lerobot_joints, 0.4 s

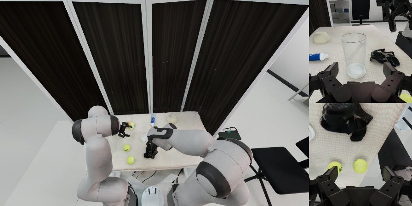R joints 39 -14 -5 -162 60 145 14, 283 21 154, -12 54 -83, -97 -23 -1, 85. L joints -5 28 25 -124 -65 87 111, 464 188 140, -11 -93 -34, -99 11 0, 85. Camera -122 -7 1097, 71 -3 -71, -3 -100 1
{"right_j1.pos": 38.9, "right_j2.pos": -14.4, "right_j3.pos": -5.4, "right_j4.pos": -161.8, "right_j5.pos": 59.8, "right_j6.pos": 144.9, "right_j7.pos": 14.3, "right_grip.pos": 100, "left_j1.pos": -5.4, "left_j2.pos": 27.7, "left_j3.pos": 25.3, "left_j4.pos": -123.7, "left_j5.pos": -65.4, "left_j6.pos": 86.9, "left_j7.pos": 111.4, "left_grip.pos": 100}

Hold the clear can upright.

{"right_j1.pos": 44.0, "right_j2.pos": -2.6, "right_j3.pos": -5.1, "right_j4.pos": -155.7, "right_j5.pos": 79.0, "right_j6.pos": 143.5, "right_j7.pos": -1.8, "right_grip.pos": 100, "left_j1.pos": 0.1, "left_j2.pos": 41.3, "left_j3.pos": 19.4, "left_j4.pos": -113.6, "left_j5.pos": -70.8, "left_j6.pos": 77.2, "left_j7.pos": 114.7, "left_grip.pos": 100}
